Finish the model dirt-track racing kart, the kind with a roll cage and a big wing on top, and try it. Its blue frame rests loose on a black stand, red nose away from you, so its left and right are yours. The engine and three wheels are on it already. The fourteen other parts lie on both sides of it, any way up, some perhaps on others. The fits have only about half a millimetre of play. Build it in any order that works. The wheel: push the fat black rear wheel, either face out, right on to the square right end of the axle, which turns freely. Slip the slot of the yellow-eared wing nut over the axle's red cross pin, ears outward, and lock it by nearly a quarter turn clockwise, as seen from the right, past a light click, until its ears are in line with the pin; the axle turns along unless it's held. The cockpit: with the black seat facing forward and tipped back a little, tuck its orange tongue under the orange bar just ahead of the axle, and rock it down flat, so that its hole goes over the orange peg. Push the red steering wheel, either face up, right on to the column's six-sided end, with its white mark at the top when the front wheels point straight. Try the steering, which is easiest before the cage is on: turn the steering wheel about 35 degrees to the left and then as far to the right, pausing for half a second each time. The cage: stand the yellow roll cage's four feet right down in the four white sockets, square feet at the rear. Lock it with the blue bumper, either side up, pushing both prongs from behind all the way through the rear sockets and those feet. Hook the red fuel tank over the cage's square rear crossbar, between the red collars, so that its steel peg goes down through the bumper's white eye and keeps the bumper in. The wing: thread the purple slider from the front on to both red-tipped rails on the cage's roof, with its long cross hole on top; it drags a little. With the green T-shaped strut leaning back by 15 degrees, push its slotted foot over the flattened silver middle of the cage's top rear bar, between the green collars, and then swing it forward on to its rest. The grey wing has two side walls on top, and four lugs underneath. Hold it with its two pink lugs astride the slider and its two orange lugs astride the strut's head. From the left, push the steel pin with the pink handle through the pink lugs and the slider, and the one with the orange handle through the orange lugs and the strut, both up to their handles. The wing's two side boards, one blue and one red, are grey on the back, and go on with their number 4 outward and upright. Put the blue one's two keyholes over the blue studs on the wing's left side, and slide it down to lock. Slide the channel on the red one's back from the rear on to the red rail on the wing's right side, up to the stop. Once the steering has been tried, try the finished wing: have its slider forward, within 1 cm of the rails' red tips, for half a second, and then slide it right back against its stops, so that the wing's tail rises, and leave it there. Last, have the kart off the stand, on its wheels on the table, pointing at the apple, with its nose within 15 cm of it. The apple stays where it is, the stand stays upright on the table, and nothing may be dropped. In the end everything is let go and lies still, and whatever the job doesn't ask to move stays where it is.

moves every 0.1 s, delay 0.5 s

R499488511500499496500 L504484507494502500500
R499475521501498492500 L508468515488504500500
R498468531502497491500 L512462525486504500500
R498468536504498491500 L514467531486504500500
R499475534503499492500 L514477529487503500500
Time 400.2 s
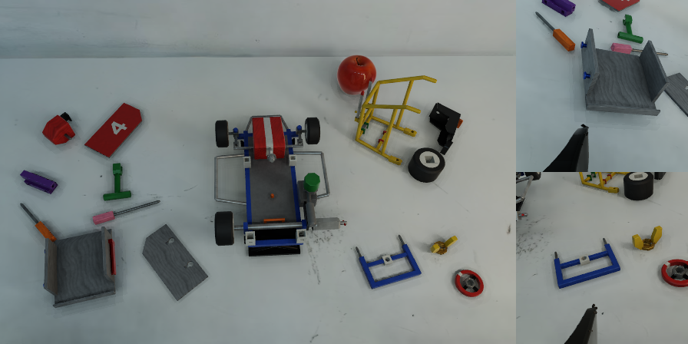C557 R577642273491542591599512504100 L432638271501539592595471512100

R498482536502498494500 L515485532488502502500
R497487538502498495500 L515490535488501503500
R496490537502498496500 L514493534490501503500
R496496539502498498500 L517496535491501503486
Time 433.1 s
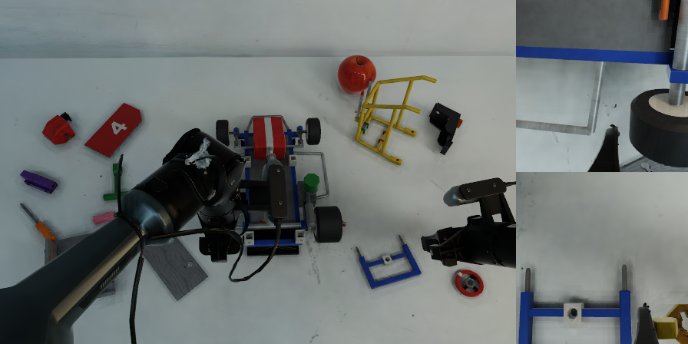C557 R571660319469586541594521528045 L487648320499598518505518402069

R482496501486512519490
R482496502486512519490
R482495502487512520490
R483494503487512520490
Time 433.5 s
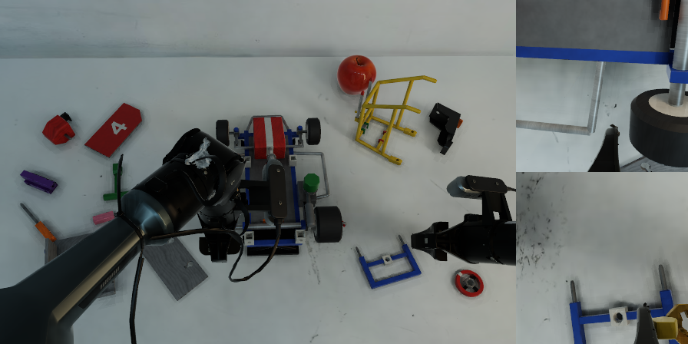C557 R566658318458584535591541511045 L487648320499598518505518402069

R483494503486511520490
R483494504486511520490
R483494505486511520490
R483493505486511521490
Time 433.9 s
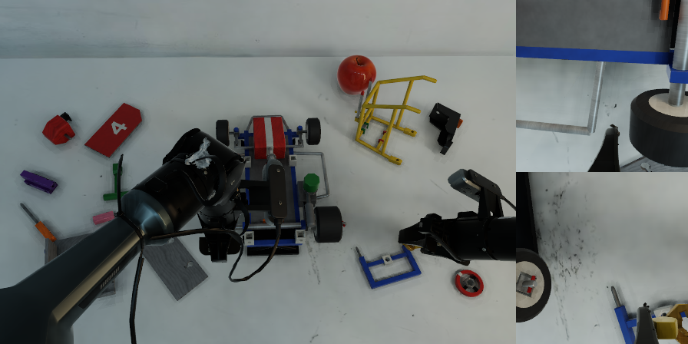C557 R560658318446579530581558491045 L487648320499598518505518402069

R483493506487510521490
R484493506487510521490
R484493507487510521490
R485493508487510521490
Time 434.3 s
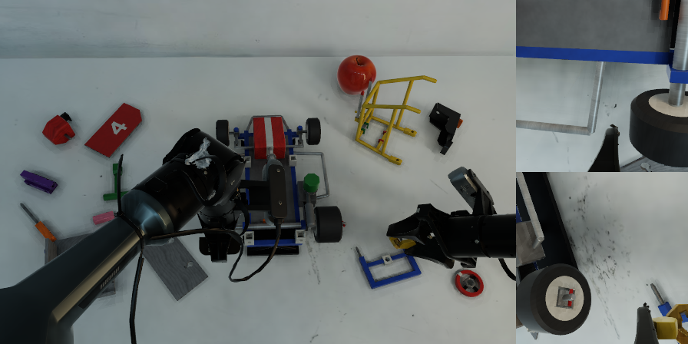C557 R554656318434570526563571469045 L487648320499598518505518402069

R486493508487510521490
R486493509487510521490
R486494509488510521490
R487496507489509519490
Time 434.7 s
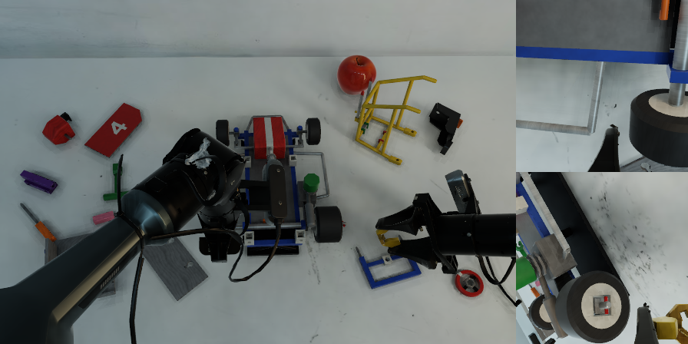C557 R549656319424561525545576453045 L487648320499598518505518402069

R489496505491507515490
R490497502494504511490
R489497500496501508490
R488498499497500506490
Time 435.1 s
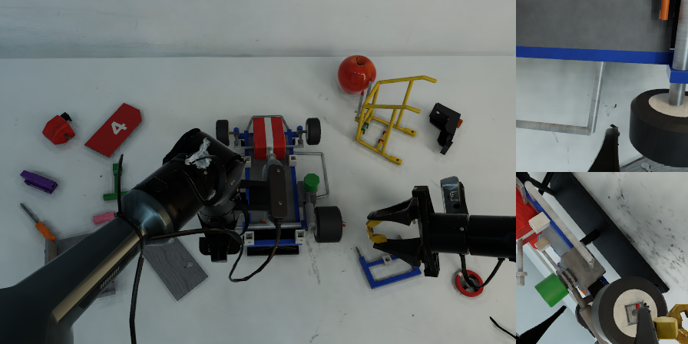C557 R545655322417548527523575437045 L487648320499598518505518402069

R487498498497500506490
R490498498498500505490
R493499498498500504490
R496499498499500503490
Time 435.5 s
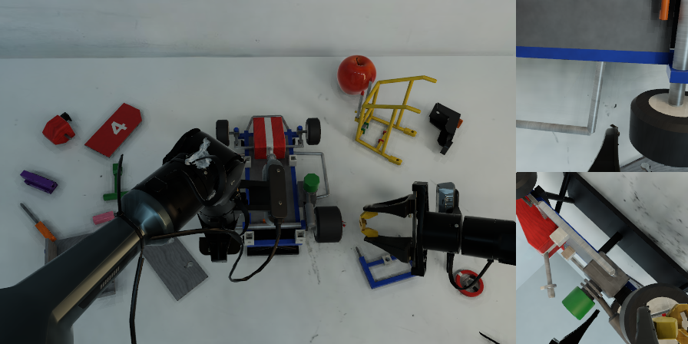C557 R542654324414540532507571430045 L487648320499598518505518402069

R497499498499500503490
R497499499
R498499499
R498498499
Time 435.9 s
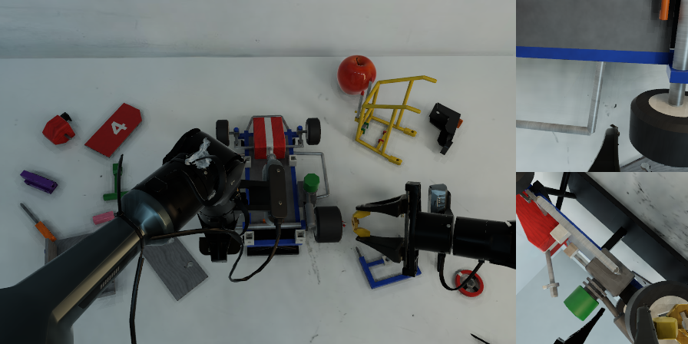C557 R539654324413538532504570429045 L487648320499598518505518402069

R498498499
hold
hold
hold
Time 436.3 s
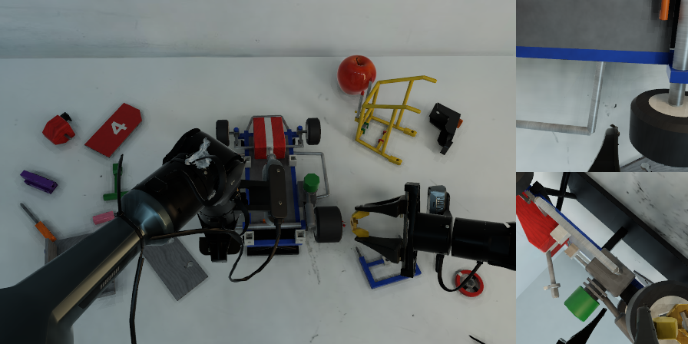C557 R539654324413537532503569428045 L487648320499598518505518402069

hold
R499500500 L500507501
R498500500 L500512502
R498500500499499500490 L500515503
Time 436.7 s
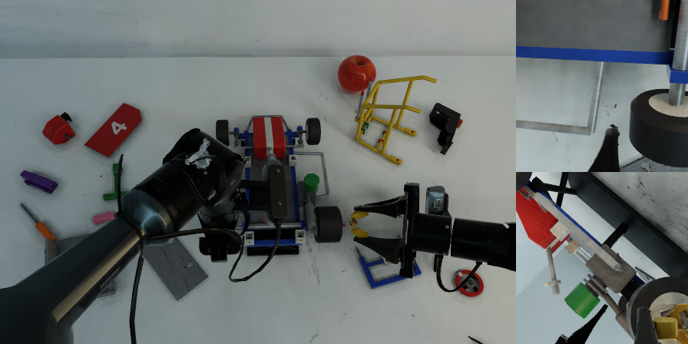C557 R539654324412536532502569428045 L487648320499598518505518402069

L500514503
R499500501 L499511503
L498509503
L498509503
L498509503
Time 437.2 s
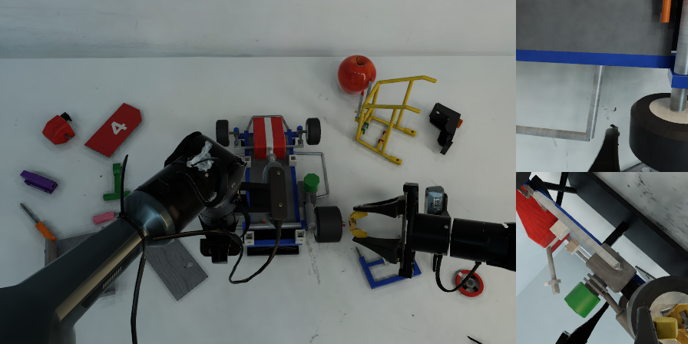C557 R538654324412536531502569428045 L487650320499598518504518402069

L498509503
L498506503
L497503502
L497501502
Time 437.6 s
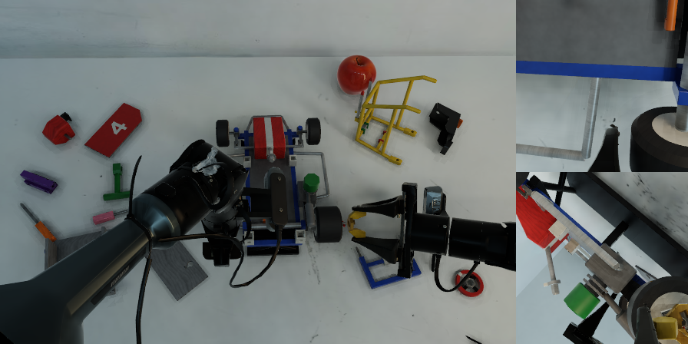C557 R538654324412535531502568427045 L487654320499598517504517402069

L497500502
L497500502
L498500502
L498500502
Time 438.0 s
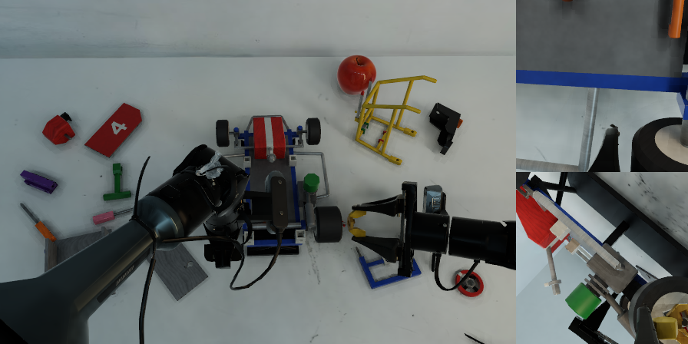C557 R538654324412536531502568427045 L487657321499598517503517402069

L498500502
L498500501
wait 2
L500500500500500500460
L500500500500500500460
L500500500500500500460
L499500500499500500460
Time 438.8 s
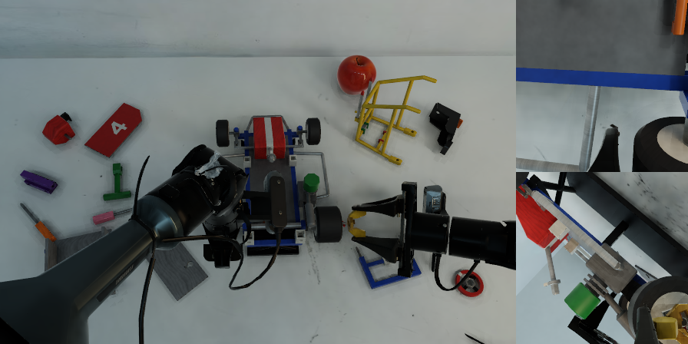C557 R538654324412536531502568427045 L487657321499598517504517402069

L499500500499500500460
L499500500500500500460
hold
R499501500
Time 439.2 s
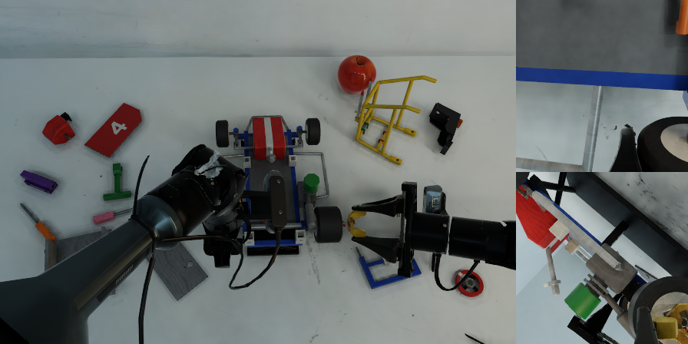C557 R538654324412536531502568427045 L487657321499598518504518402054

hold
R498500500
R498500500
R497500500
R497500501
R496500501
R496500501
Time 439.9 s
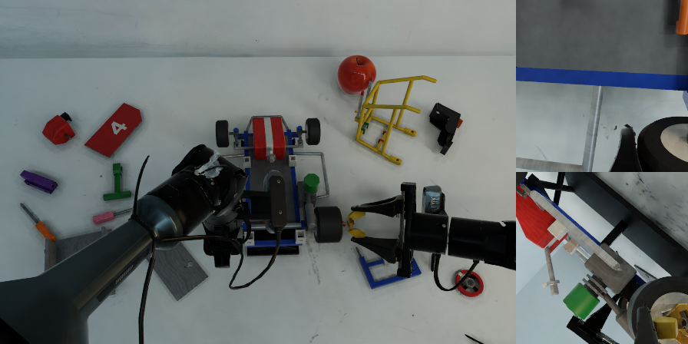C557 R537654324412536530503568427045 L487657321499598518504518402054

R495500501
R494500500
R494500500
R495500500
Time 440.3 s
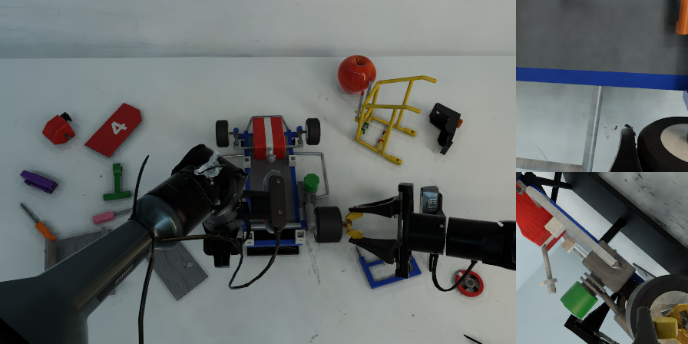C557 R536654324411536529503568427045 L487657321499598518504518402054

R496500500
R497500500
R497500500
R498500500
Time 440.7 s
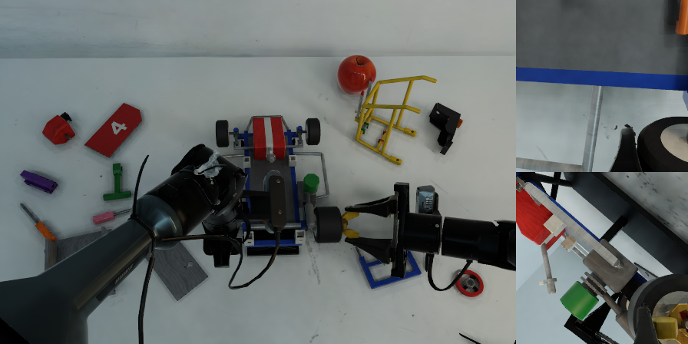C557 R535654324411536529503568427045 L487657321499598518504518402054

hold
R498500500
R498500500
hold
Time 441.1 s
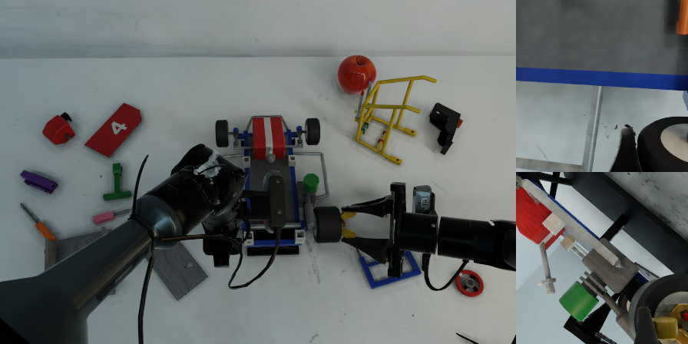C557 R534654324411536529503568427045 L487657321499598518504518402054

hold
hold
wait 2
R499500499494499500490 L501500501507500500490
R499500499489499499490 L500500502514500501490
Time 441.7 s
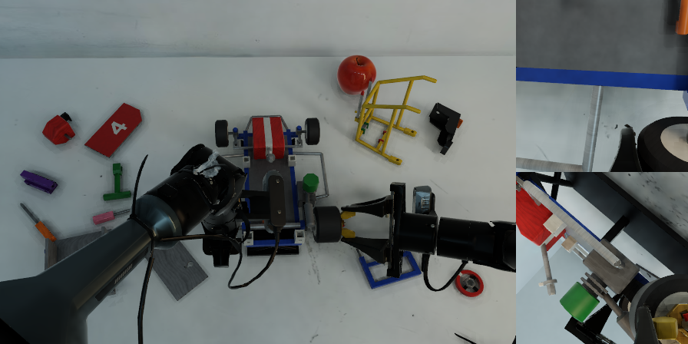C557 R533654324412536530503568427045 L487657321499598518504518402054

R500500500485499499490 L500500503519499501490
R501500500484499499490 L501500503521499501490
R501500499483499499490 L501499503521499501490
R501500499483499499490 L501499503521500501490
R501500499483499499490 L501499503521499501490
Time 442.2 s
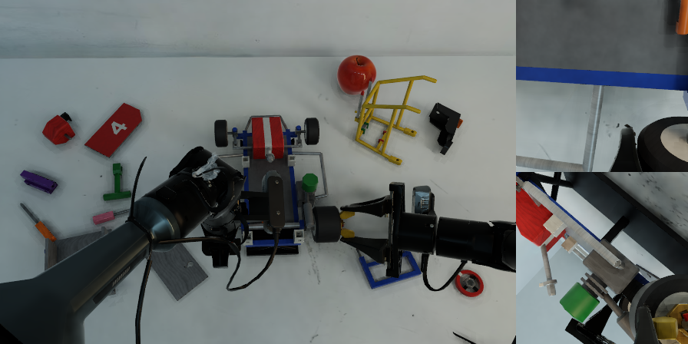C557 R533654324412537530502567426045 L486657321499598521504521402054

R501499499483499500490 L500499503521499501490
R501500499482500500490 L500499503521499501490
R501499499482500501490 L500499503521499501490
R501499499482500501490 L500499503521500500490
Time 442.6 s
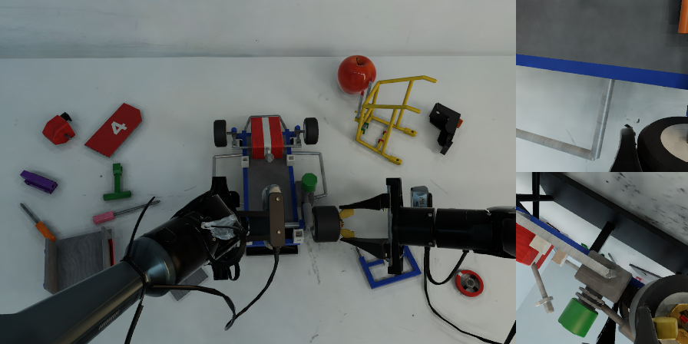C557 R533654324412542523503553415045 L486656322498590544504544410054

R501499499482499501490 L501498503522500500490
R501500499487499500490 L501498503515499500490
R502500499492500500490 L502499502508499500490
R502500499496500500490 L502500501503500500490
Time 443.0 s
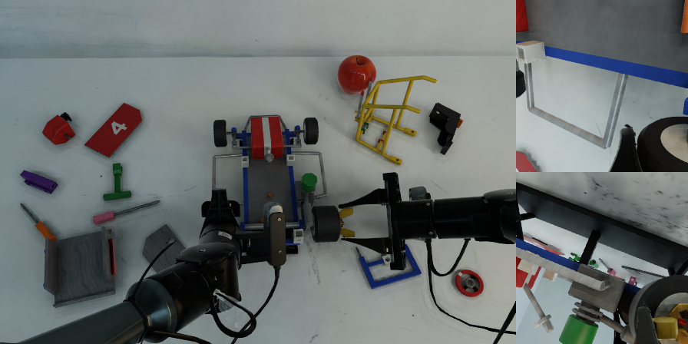C557 R533654324413547515504538407045 L486656323496577564503564423054

R502499500
R502499500
R502500500
R502500500
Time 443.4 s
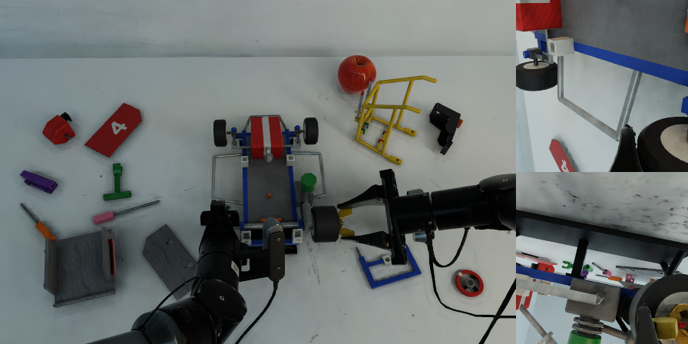C557 R533654324413549508504522403045 L486655324496562578502578438054

R502499499
hold
hold
hold
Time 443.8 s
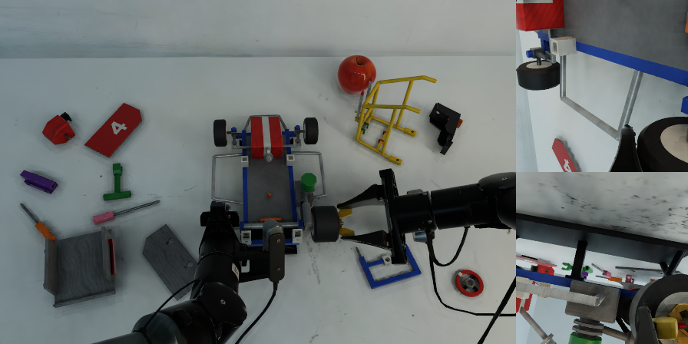C557 R533654324413549507504521402045 L486655324496561579502579439054

R500500499500499501514 L501500501500499500517
R500500499500499501511 L501500501500499500517
R500500499500499500509 L501500501500500500514
L500496500
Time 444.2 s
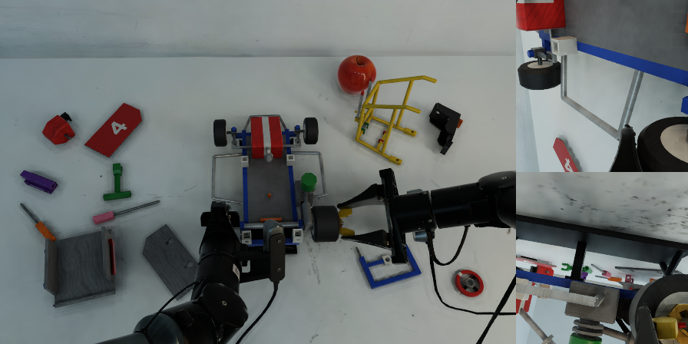C557 R533654324413549507504520402045 L486655324496561579502580439054

R501502502 L501495501
R501502502 L501495501
R501502502 L501495501
R501502502 L501496501
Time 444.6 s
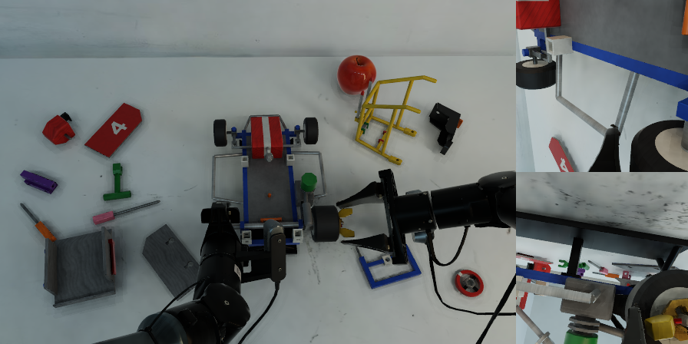C557 R532654323412548505505519402055 L486657324495561579503579439069

R501501502 L500497500
L500498500
hold
hold
